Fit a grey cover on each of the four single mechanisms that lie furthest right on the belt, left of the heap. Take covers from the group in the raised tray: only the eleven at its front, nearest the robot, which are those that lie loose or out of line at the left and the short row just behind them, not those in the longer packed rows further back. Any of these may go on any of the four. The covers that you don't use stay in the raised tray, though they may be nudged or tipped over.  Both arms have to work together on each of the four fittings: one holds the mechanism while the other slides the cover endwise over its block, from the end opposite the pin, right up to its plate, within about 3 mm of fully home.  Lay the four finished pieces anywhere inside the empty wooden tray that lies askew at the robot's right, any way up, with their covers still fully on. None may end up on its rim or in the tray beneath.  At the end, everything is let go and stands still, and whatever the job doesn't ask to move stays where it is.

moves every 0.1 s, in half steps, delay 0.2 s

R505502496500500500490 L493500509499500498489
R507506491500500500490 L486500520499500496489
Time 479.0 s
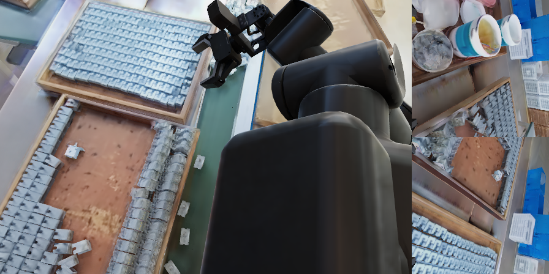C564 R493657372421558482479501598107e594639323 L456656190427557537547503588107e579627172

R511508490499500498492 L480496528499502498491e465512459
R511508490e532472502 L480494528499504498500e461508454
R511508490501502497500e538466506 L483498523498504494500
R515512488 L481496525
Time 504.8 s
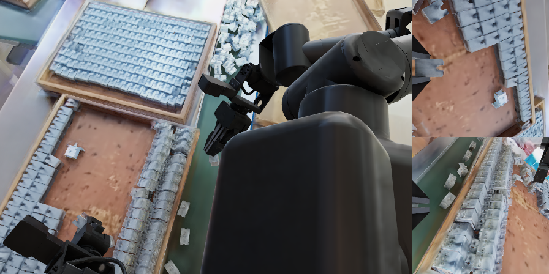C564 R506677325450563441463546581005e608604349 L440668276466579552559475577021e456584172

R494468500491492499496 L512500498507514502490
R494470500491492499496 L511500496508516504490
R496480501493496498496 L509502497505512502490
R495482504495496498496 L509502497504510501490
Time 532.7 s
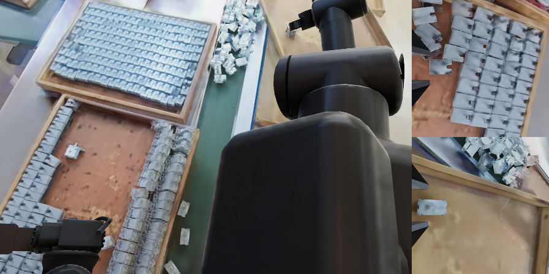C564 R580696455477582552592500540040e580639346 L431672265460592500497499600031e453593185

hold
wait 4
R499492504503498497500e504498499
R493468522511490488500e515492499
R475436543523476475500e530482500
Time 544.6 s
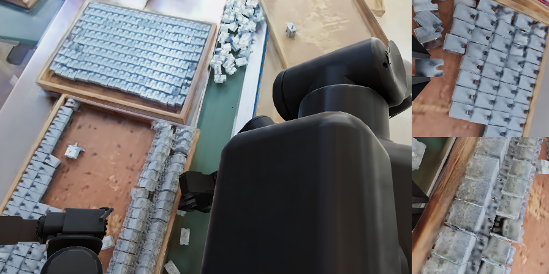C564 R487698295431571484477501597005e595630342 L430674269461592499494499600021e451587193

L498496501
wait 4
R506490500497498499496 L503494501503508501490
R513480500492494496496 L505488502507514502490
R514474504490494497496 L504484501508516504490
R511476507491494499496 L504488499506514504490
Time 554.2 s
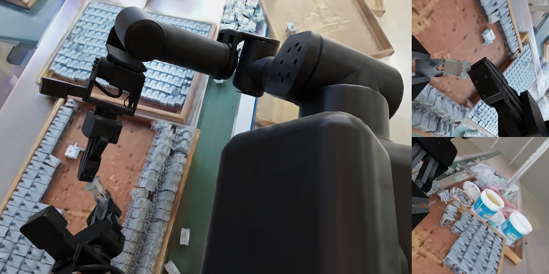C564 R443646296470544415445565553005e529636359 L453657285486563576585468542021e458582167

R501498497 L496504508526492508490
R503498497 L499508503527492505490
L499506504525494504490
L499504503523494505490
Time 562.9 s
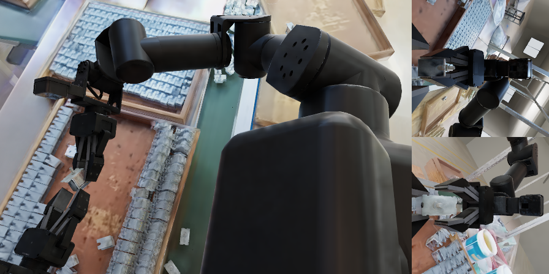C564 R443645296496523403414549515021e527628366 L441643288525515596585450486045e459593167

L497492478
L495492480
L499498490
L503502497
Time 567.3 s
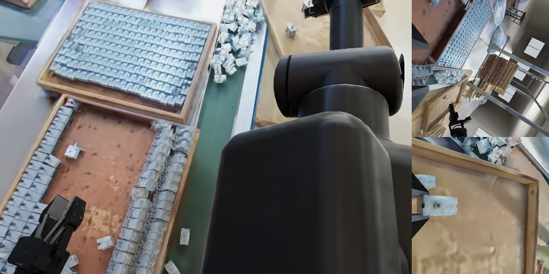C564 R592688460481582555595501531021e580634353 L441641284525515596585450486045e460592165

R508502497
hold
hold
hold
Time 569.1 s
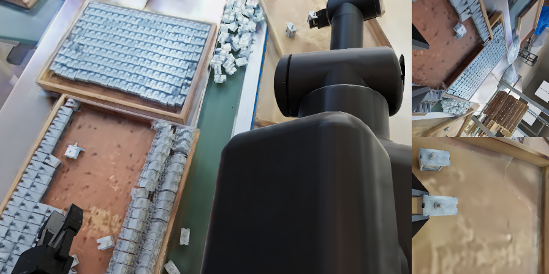C564 R597698459485582555596500528021e579635353 L437647280504536593584448517045e464587159

R495524504 L494512489485486499500
R496520499 L498506494489490499500
R496520499 L498504494489490499500e504504494
R494524502 L494510489486484496500e506504494
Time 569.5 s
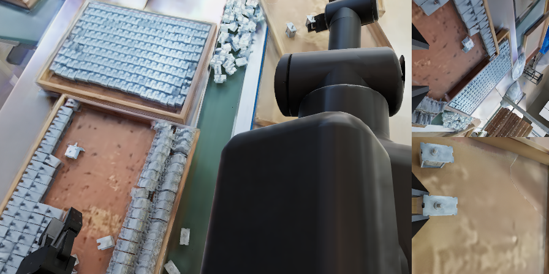C564 R597703459485582555596500528021e578635354 L436650277495546589580449531045e465585157

R496526499 L494510489484482497500
R494518502 L494512489482482498500
R496510501 L494510489482484498495
R494504502 L495510491484484497495
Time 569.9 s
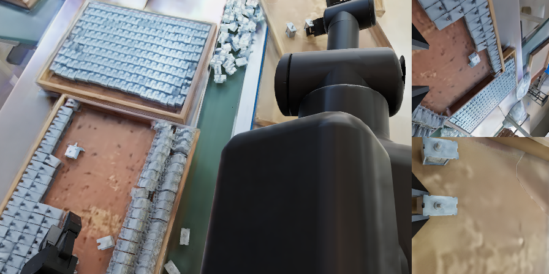C564 R597708459485582555596500528021e577634355 L435653275486556582575452546045e465585156

R496502501500500500514 L495510491485482499500
R496502499 L495510491483482500500
R496502499 L495510491482484498500
R496502499501500502492 L493510492484484497500
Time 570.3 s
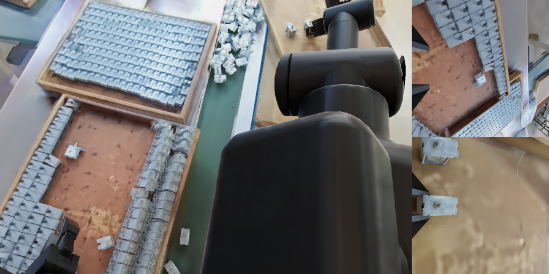C564 R597708459485582555596500528025e577634355 L433657272477566571566458562041e464584157

R497504499501502502490 L492512490484482497500e493508511
R499502498500502500493 L492512490482482498500e492510513
R500500500500500500516 L497514491482484498500
R500498500500500500517 L495514491484484497500
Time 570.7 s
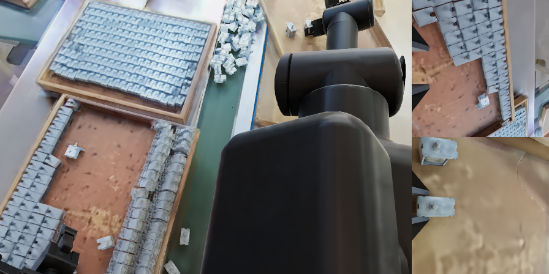C564 R597708459484582555596500527024e577634355 L431660268469576558556465575041e463584160

R500488500500500500512 L494514487484482497495
R502480499 L492514488485482499495
R504486499 L494508496491490499500
R503488497 L497508497491492499500
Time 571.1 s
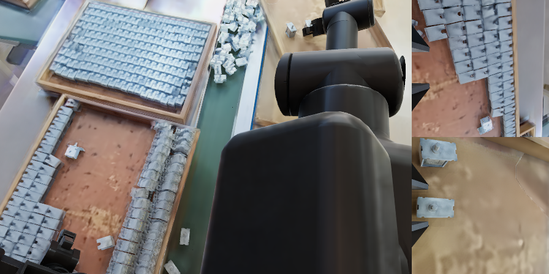C564 R596708459484582555596500527039e577634355 L430663266465582545547474584040e461585163

R503486497 L492510490487488500500
R504484499 L496508493489488499500
R506484498 L496510493490490497500
R505486496 L496510495490490497500
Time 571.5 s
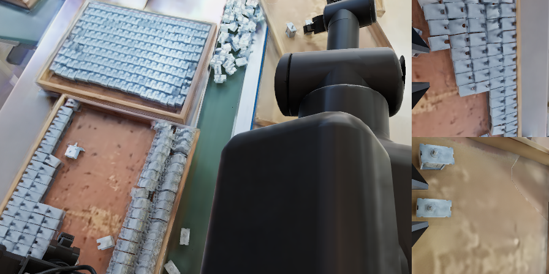C564 R596704459484582555596500527040e578635353 L429666263462586534538482591037e459585166

R503486497 L494508496491490499500
R503488497 L497506497494492500500
R504490499 L496504495494492500500
R506492498 L496504495493492498500
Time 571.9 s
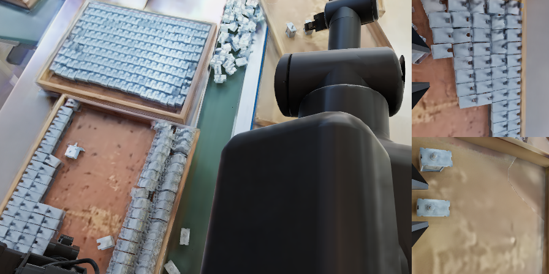C564 R596701459484582555596500527040e578635352 L428668262461589525531487594037e457586169

R503492497 L497504497493494498500
R503492497 L496504499494494500500
R504492499 L497504499496494499500e498512507
R504492499 L497504497496494499500e499512504
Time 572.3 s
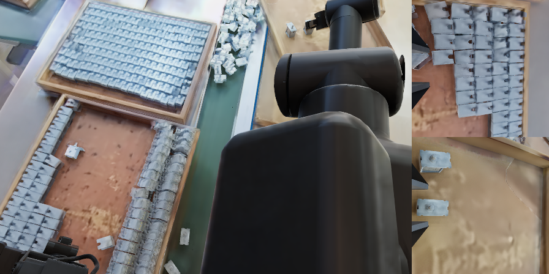C564 R596699459484582555596500527040e579636352 L427669260461590518527492596037e457586171

R504494499
R504494499 L498502501498496501494
R505494496 L497502499496494499494
R505492496 L499504498496494499500
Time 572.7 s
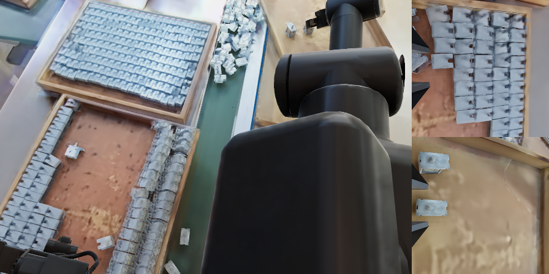C564 R596698459484582555596500527040e579636352 L427670259460591514523495597036e456588173

R503492497 L497502499496494499500
R504494499 L497504497496494499500
R504494499 L497504497496494499500
R504492499 L497504497496496499500
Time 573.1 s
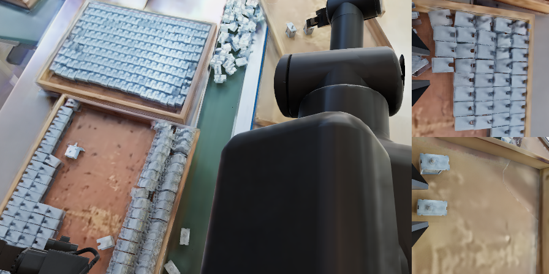C564 R596697459484582555596500527040e579636351 L427671258460591509519498598031e456588174

R504494499
R504498499
R504500499
R504500499
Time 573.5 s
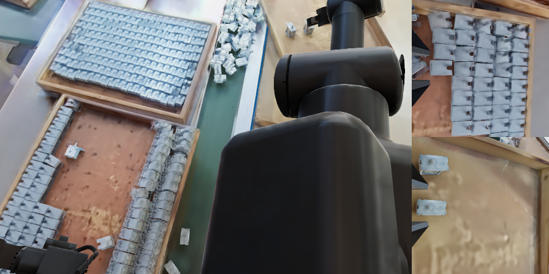C564 R596696459484582555596500527040e580636351 L426672258460592507517500599031e455588175

R503500497
hold
hold
hold
hold
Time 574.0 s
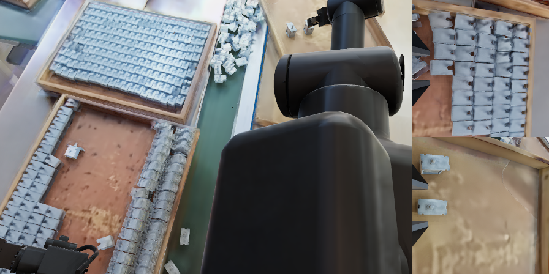C564 R597696458484582555596500527040e580635351 L426672258461592506517500599031e455588176

R494488508503494497500e504498501
R474454530511478490500e515492499
R435414552523454481500e529484498
R384384555531430474500e543476496
R324388525531408468500e552468493
R271418469525390468500e558460491
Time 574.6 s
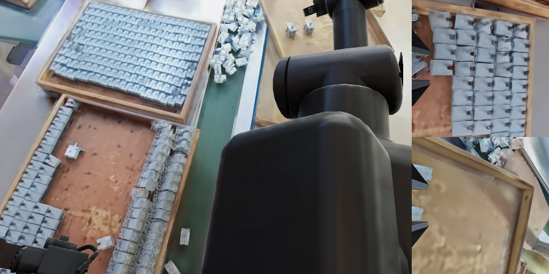C564 R588684465478577560587488547040e584633351 L426672258461592506517500599031e455588176

R241468388513378470500e560452490
R247520300498372475500e562446489
R357530355493422486500e538466493
R391548311485424488500e535464492
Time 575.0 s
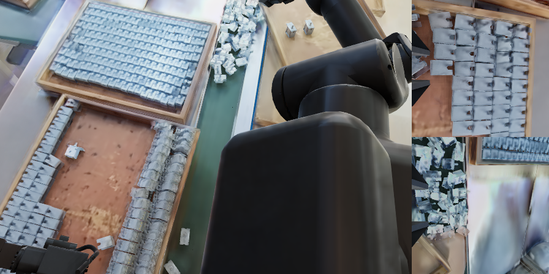C564 R541670453449575542524466591040e595626349 L426672258461592506517500599031e455588176

R384560212473398490500e545450489
R423546283478428493500e532464493
R472536283473438496500e529462492
R484522220462426500500e533454491
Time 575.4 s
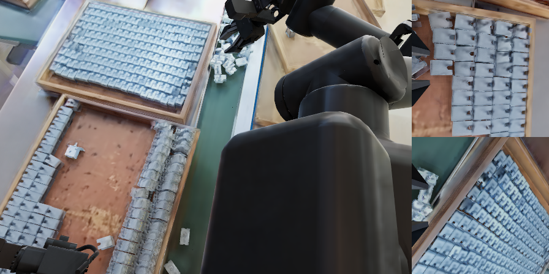C564 R515678410442581498464477591040e603617347 L426672258461592506517500599031e455588176

R508510197456424500500e532450489
R527492273465446502500e525460492
R523488365477470501500e513474495
R510494444490488501500e506488500
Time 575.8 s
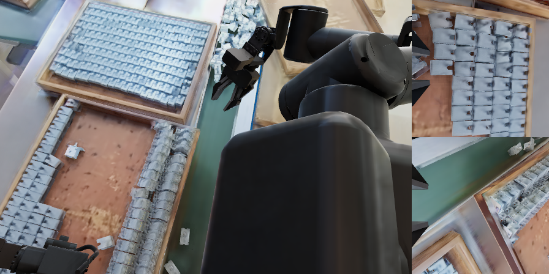C564 R513681359453575453426496567040e608610345 L426672258461592506517500599031e455588176

R501498485
hold
hold
hold
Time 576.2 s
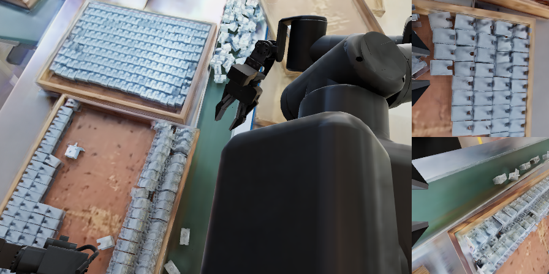C564 R516680347457571444420500561040e610607345 L426672258461592506517500599031e455588176

R495504491498502501500e498502501
R490518476497504499500e499508496
R483538451495508498500e497518491
R474552424494512496500e496528482
R468560401492516496500e494534477
R462558384493516498500e493538473
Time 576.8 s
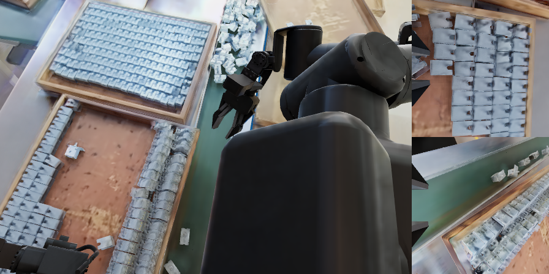C564 R513686341456571445424502564040e609609343 L426672258461592506517500599031e455588176

R463554369494516496500e491542469
R460540359495516498500e489542468
R461524357496516501500e488542466
R465512362499514503500e488540466
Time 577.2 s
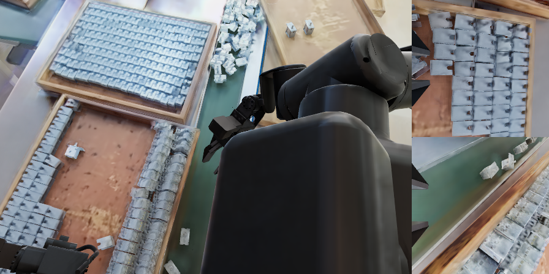C564 R506698319451571450433506574040e608616338 L426672258461592506517500599031e455588176

R468498369501512502500e486538467
R470484383501510504500e485534469
R474474401502510506500e488528472
R481474422502508506500e490522478
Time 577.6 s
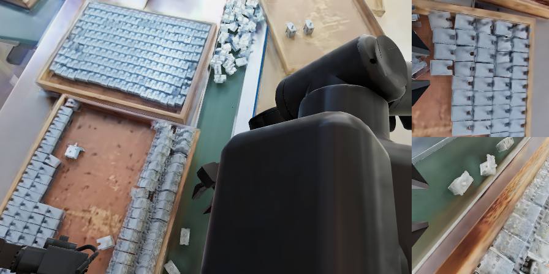C564 R500701294445572457441504581040e606624332 L426672258461592506517500599031e455588176

R486476441501504504500e490516484
R491484467e494512489
R493490486e496506495
R497496497
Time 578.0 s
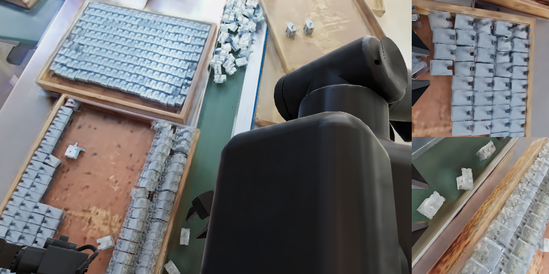C564 R497697280442571461445501584040e604627328 L426672258461592506517500599031e455588176

hold
hold
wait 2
L490502501500500500484
L478504503500500500484
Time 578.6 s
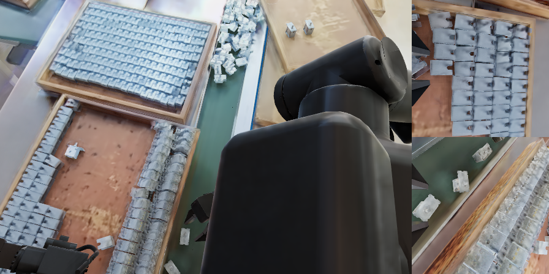C564 R497696279441571461445501584040e604628327 L426672258461592506517500599031e455588176

L472504503500500500489
L473504503
L473504503502500499484
L474504505502500499484
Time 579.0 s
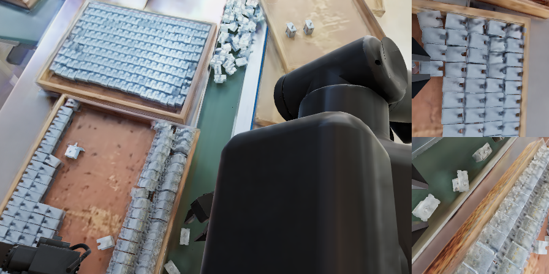C564 R497696279441571461445501584040e604628327 L422672258460592506517501599016e455588177

L472504503500500500493
L474504505
L484508501
L496514501e502516499
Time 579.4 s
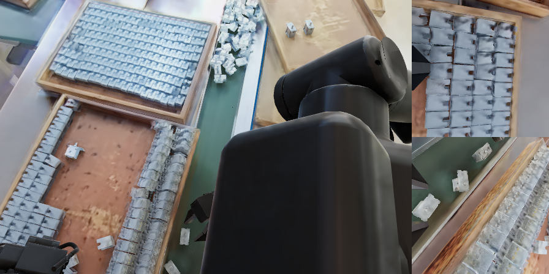C564 R497696279441571461445500584040e604628327 L416673259461592507517500599000e454588179

L504516501e503518497
L508516497
L506512498
L510514499
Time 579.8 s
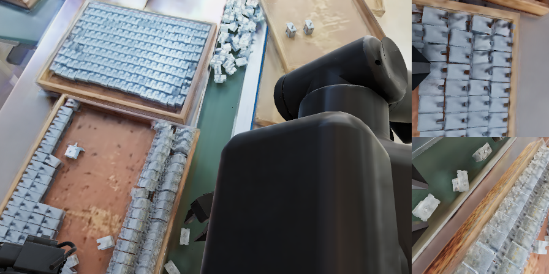C564 R497696279441571461445500584040e604628327 L415675259460592507517500599000e454590180

L513514502
L516514505
L519514506
L519514506
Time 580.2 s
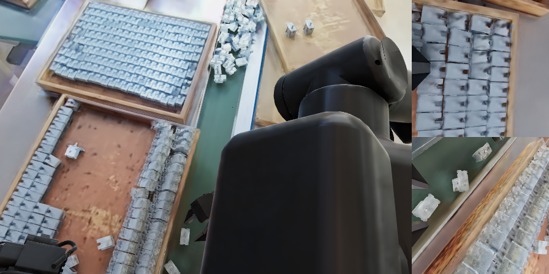C564 R497696279441571461445500584040e604628327 L415675260459591507516500599000e454590180

L520514508
L520514508
L520514508
L521514505
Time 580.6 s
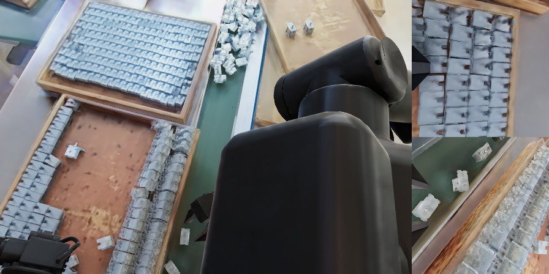C564 R497696279441571461445500584040e604628327 L416675261459591507516500599000e454591181

L522514507
L520514508
L520514508
L519514506
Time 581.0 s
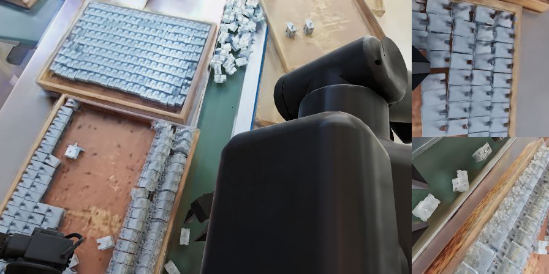C564 R497696279441571461445500584040e604628327 L417675263459591507516500599000e453591182

L519514506
L522514507
L522514507
L522514507
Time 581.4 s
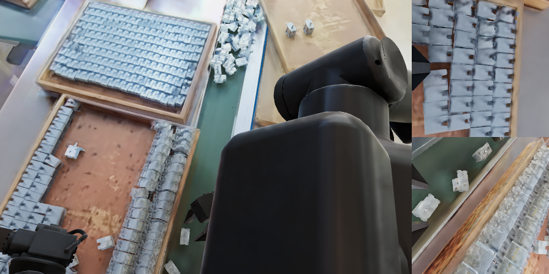C564 R497696279441571461445500584040e604628327 L418675265459591507516500599000e453592183

L520514508
L520514508
L519514506
L519514506
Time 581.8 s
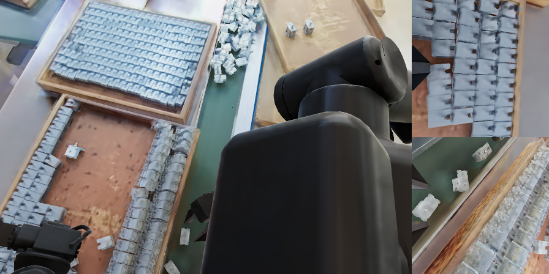C564 R497696279441571461445500584040e604628327 L419675267459591507516500599000e453592185

L519514506
L521514505e503516503
L521514505
L522514507
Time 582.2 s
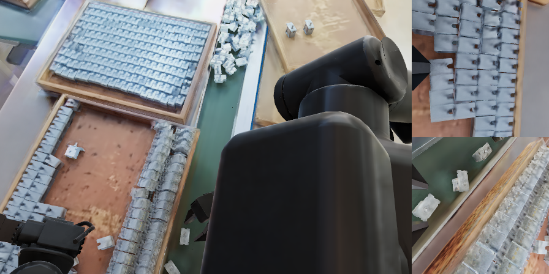C564 R497696279441571461445500584040e604628327 L421675268459591507516500599000e453593186

L520514508
L520514508
L519514506
L519514506
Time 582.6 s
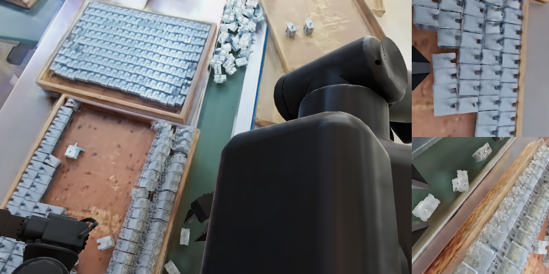C564 R497696279441571461445500584040e604628327 L422675270459591507516500599000e453594187

L516506503
L515498499
L520492495499502496533
L521484493499502498533
